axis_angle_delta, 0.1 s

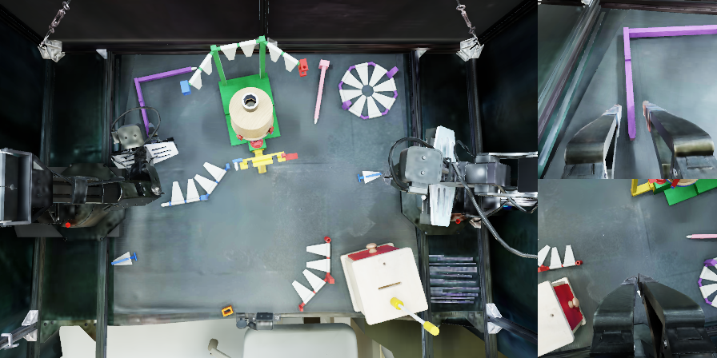R 29 -224 300, 8 52 -85, 99 -14 1, 0. L 193 315 40, 83 23 -50, 24 -97 -4, 21. Camera -20 6 857, 9 -2 -100, -1 -100 2

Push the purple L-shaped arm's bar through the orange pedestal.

right position: 0.0 0.0 0.0
left position: 0.7 0.1 -0.4; rotation: -0.50 -0.20 -0.84 0.1; gripper: 2.1
